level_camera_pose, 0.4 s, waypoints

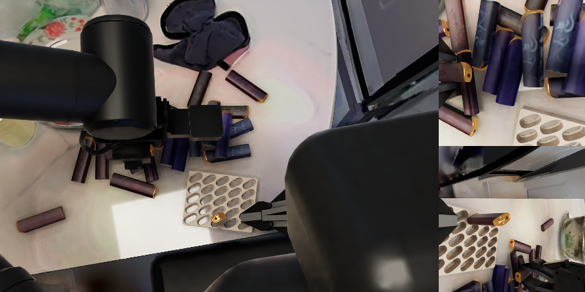R 53 844 79, -83 56 -4, -6 -1 100, 0. L -141 845 188, -13 99 0, 8 1 -100, 26. Camera 874, 0 97 22, 100 0 0
R513711270417556496494499600000 L465711297487599500508501400026

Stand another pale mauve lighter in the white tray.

R514713269418557496495500600000 L465711297487599499508500400015
